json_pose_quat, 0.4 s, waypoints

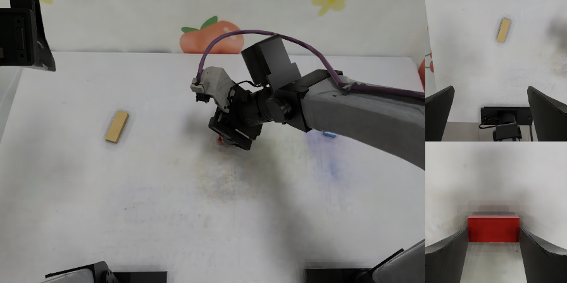R 315 4 28, 17 59 -79, 95 -30 -2, 59. L 276 277 326, 50 1 -86, -1 -100 -1, 87. Camera 59 48 614, 36 -1 -93, -1 -100 1
{"right": {"position": [0.315, 0.004, 0.028], "rotation": [0.200, -0.764, -0.557, -0.257], "gripper": 0.059}, "left": {"position": [0.276, 0.277, 0.326], "rotation": [0.004, -0.965, 0.004, -0.261], "gripper": 0.087}}

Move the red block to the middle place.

{"right": {"position": [0.316, 0.004, 0.026], "rotation": [0.198, -0.763, -0.557, -0.260], "gripper": 0.017}}
